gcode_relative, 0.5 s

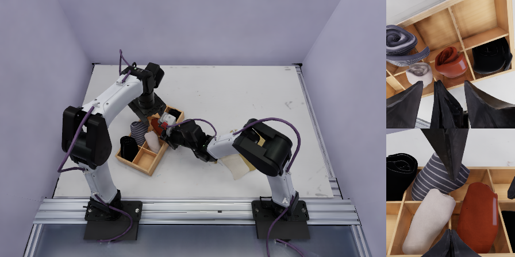R 281 143 62, 40 86 -32, 90 -43 0, 3. L 337 174 116, 14 16 -98, 68 -73 -2, 58. Camera -99 12 860, 46 0 -89, 0 -100 0

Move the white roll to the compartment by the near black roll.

T1 G91 G1 X0.0 Y0.0 Z0.0 A0.0 B0.0 C0.0 S0.0
T2 G91 G1 X-22.1 Y8.3 Z-0.1 A-0.2 B0.1 C-5.9 S59.0
